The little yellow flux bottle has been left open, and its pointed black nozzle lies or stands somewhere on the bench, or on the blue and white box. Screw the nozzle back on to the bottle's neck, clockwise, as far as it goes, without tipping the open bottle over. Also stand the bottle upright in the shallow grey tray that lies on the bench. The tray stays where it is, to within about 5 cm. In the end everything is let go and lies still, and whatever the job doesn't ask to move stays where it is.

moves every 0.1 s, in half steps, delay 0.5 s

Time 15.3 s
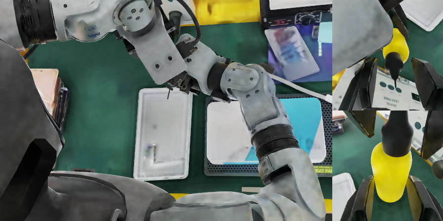C568 R458669325415531543545501589034e508641262 L459656325497600505416500445039e419597305

R500504498 L499498504502452500500
L499498506502472500500
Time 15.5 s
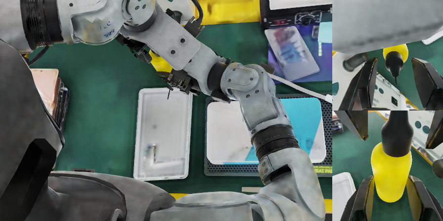C568 R458669325415531543545501589034e508641262 L460655324498600501440500420039e421598305

L501498506500486500500
L501498504
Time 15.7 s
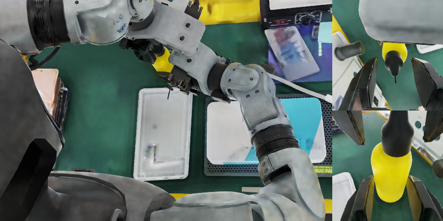C568 R458669325415531543545501589034e508641262 L459655324499600500465499406039e423599305

hold
hold
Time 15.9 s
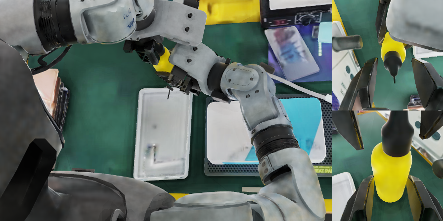C568 R458669325415531543545501589034e508641262 L460655324499600499482499402039e425600305

hold
L500504502
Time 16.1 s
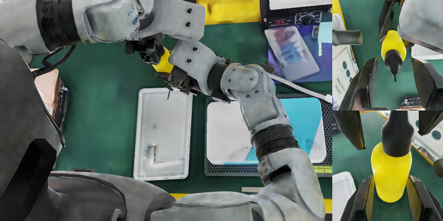C568 R458670325415531543545501589034e507641262 L459655324499600499489499401039e426600305

L500508502
L500508502
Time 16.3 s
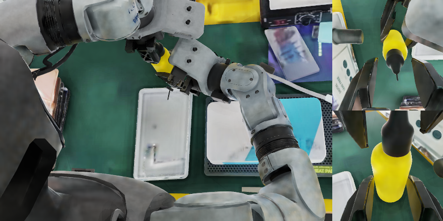C568 R458670325415531542545501589034e507641262 L459655324499600499491499400039e426600305

L501504504
L501500504502500500461
L501500504502500500461
L500500502502500500476
